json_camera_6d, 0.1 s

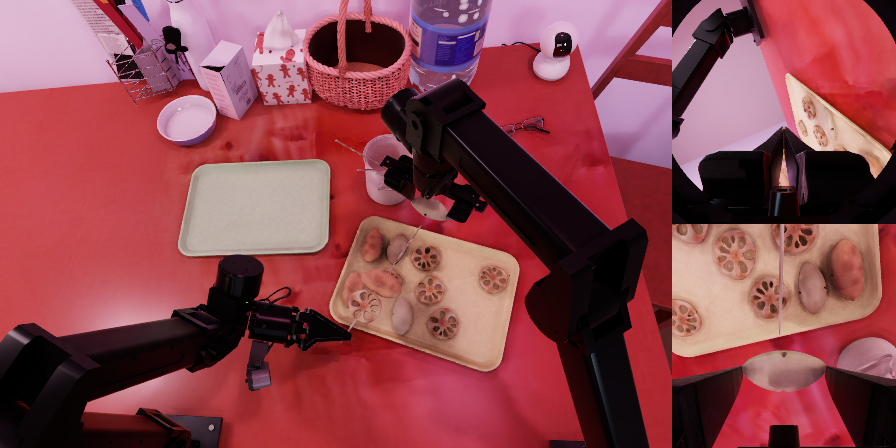R 157 -30 743, 17 41 90, -81 -46 36, 68. L 12 170 687, 97 21 14, -17 17 97, 1. Camera 778, -9 -49 -87
{"right": {"position": [0.157, -0.030, 0.743], "rotation": [-0.560, 0.788, -0.255, -0.812, -0.461, 0.359], "gripper": 0.068}, "left": {"position": [0.012, 0.170, 0.687], "rotation": [-0.181, 0.963, -0.197, -0.174, 0.166, 0.971], "gripper": 0.001}}

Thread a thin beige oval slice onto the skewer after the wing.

{"right": {"position": [0.157, -0.023, 0.741], "rotation": [-0.572, 0.785, -0.237, -0.803, -0.477, 0.358], "gripper": 0.064}, "left": {"position": [0.012, 0.170, 0.687], "rotation": [-0.181, 0.963, -0.198, -0.174, 0.167, 0.970], "gripper": 0.000}}
